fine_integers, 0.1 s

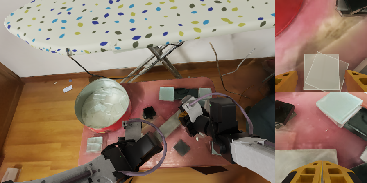R 358 -53 41, 48 59 -65, 78 -63 0, 0. L 235 112 22, 55 10 -83, 19 -98 1, 59. Camera 108 20 621, 49 18 -85, 20 -98 -10
35754,-5298,4067,-23227,-11045,-10652,0,23506,11228,2213,-29459,-2950,-9085,5881

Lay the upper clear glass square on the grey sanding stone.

35785,-5298,4088,-23230,-11045,-10663,0,23456,11215,2052,-29444,-2931,-9010,5794
